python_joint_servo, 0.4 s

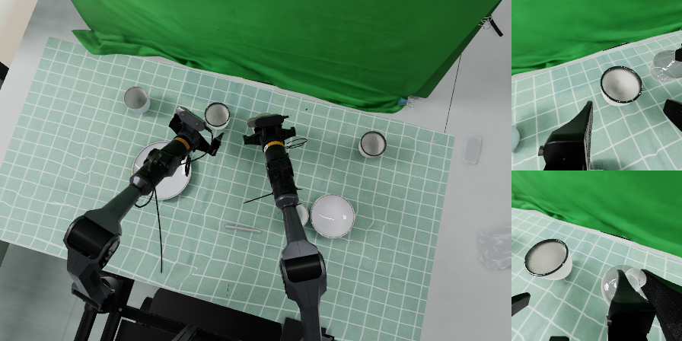R joints 26 135 -109 -4 16 4, 579 -6 93, 71 35 -61, 44 -90 0, 24. L joints -15 112 -74 -10 7 13, 513 154 100, 70 -22 -68, -31 -95 -1, 100. Camera 209 -82 1299, 18 5 -98, 27 -96 0
right.servo_j([0.449, 2.352, -1.903, -0.076, 0.285, 0.067])
right.gripper.move(0.024)
left.servo_j([-0.259, 1.958, -1.296, -0.175, 0.128, 0.222])
left.gripper.move(0.100)

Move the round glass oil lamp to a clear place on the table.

right.servo_j([0.447, 2.340, -1.898, -0.060, 0.265, 0.043])
right.gripper.move(0.000)
left.servo_j([-0.257, 1.962, -1.308, -0.173, 0.122, 0.211])
